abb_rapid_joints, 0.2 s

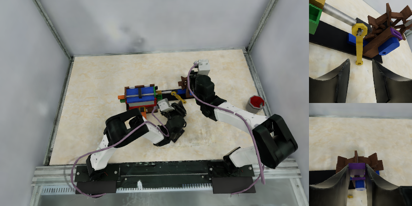R joints 31 77 42 23 28 6, 394 -162 202, 98 3 -20, 3 -100 -2, 26. L joints -68 124 57 57 -65 -46, 315 -83 86, 100 -5 -7, 0 -80 60, 36. Camera -194 7 963, 51 2 -86, -2 -100 -4
T_ROB_R: MoveAbsJ [31.2,77.3,41.7,22.6,28.5,6.1], vmax, fine, tool0;
T_ROB_R: g_MoveTo 25.5;
T_ROB_L: MoveAbsJ [-68.0,124.0,56.7,57.4,-64.5,-45.9], vmax, fine, tool0;
T_ROB_L: g_MoveTo 35.6;

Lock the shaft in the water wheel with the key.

T_ROB_R: MoveAbsJ [30.4,79.8,38.9,29.2,27.5,4.1], vmax, fine, tool0;
T_ROB_R: g_MoveTo 0.0;
T_ROB_L: g_MoveTo 35.4;
